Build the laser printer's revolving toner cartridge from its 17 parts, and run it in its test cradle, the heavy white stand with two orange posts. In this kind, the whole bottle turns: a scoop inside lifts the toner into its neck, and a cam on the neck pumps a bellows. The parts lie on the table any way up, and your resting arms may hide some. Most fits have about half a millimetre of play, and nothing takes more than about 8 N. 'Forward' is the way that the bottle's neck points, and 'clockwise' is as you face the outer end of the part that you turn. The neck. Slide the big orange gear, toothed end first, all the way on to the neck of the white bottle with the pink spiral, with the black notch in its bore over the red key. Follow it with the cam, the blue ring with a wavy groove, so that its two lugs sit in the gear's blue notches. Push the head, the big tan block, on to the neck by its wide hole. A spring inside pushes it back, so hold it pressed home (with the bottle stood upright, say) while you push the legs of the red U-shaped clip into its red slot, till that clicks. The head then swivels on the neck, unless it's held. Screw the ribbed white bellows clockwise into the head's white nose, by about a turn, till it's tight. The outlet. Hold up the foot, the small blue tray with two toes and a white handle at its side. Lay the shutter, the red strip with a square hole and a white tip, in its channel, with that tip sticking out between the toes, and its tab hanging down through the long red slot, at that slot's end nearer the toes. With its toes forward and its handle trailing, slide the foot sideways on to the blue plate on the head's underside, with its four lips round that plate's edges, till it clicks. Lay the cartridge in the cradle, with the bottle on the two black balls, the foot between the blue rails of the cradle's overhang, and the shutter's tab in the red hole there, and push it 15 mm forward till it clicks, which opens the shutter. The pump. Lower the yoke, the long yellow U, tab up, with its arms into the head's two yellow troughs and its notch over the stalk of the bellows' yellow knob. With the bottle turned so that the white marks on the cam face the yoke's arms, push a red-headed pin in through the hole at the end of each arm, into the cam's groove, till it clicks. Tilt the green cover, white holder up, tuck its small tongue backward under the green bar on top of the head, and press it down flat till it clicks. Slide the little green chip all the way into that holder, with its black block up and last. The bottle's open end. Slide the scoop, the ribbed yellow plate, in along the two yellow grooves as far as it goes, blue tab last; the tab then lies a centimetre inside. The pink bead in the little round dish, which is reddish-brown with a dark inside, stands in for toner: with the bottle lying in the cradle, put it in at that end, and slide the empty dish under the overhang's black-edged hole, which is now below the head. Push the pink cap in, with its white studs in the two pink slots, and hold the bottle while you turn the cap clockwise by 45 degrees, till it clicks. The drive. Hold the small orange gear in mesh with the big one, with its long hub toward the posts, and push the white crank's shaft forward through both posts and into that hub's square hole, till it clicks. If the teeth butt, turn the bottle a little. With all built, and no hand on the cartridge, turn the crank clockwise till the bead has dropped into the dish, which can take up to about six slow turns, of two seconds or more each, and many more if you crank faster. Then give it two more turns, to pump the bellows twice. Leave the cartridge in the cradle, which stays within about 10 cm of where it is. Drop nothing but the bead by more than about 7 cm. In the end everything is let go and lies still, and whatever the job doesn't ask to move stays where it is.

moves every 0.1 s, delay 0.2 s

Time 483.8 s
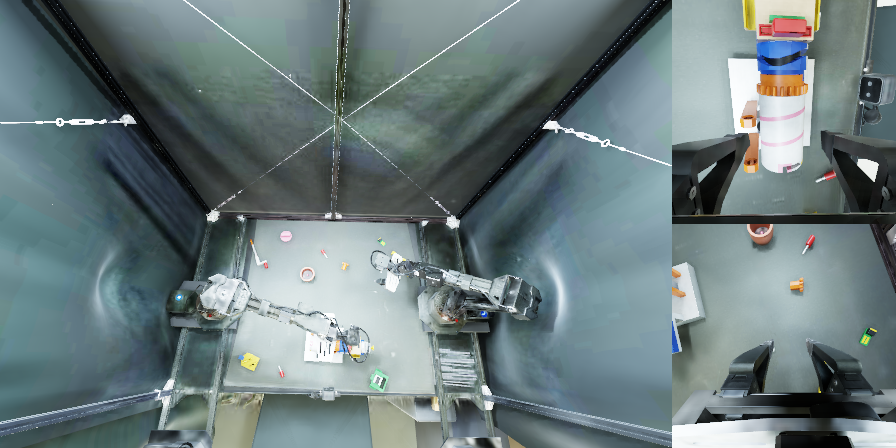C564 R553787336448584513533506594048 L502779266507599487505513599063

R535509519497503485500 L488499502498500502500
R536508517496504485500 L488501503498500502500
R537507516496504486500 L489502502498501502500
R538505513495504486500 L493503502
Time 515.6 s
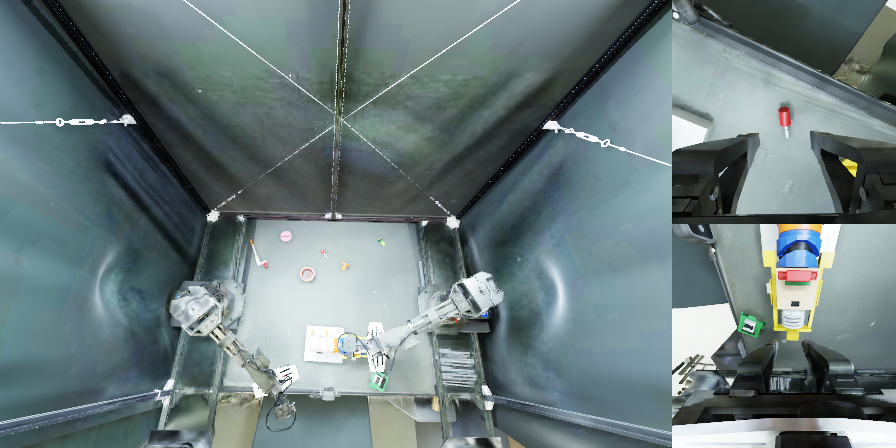C564 R543779262503600494505506600035 L461797237503600498592498539044

R460473486481490504500
R460477489481490506500
R459479490481490508500
R458483492481491509500
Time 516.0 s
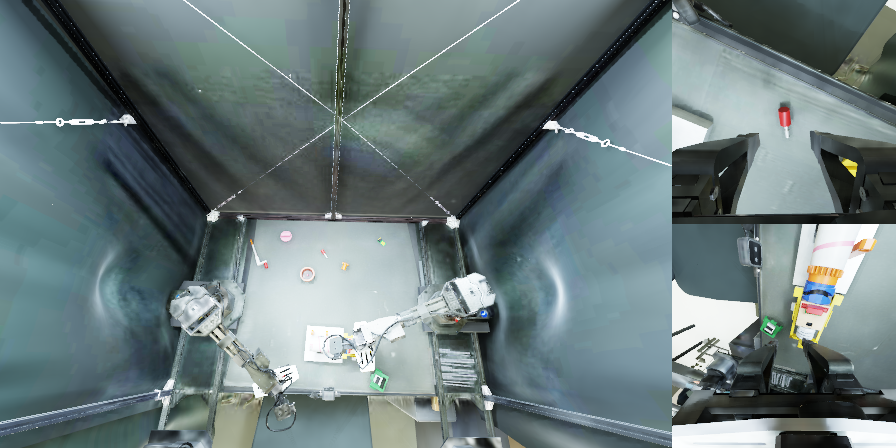C564 R531770257503596473492527596035 L461797237503600498592498539044

R457485494482492511500
R455487497482493513500
R454488500483493514500
R453490503484494516500
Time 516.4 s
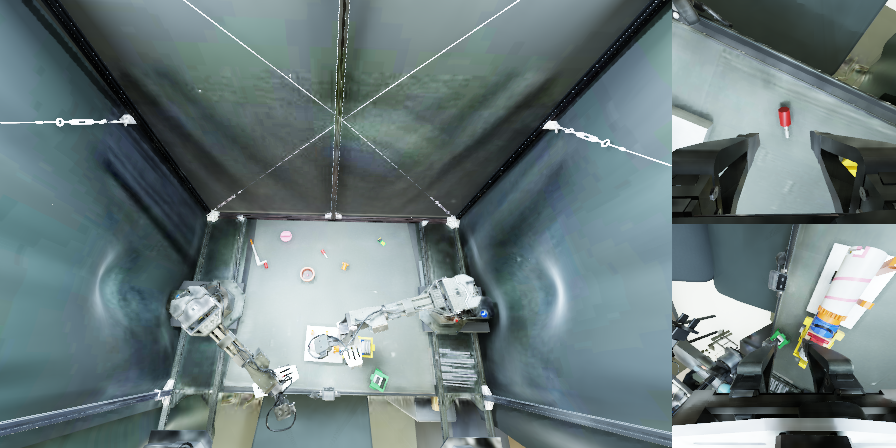C564 R517767254500589454477545587035 L461797237503600498592498539044

R452491506484495517500
R466491504489497512500
R467492507490499513500
R463494509489498516500
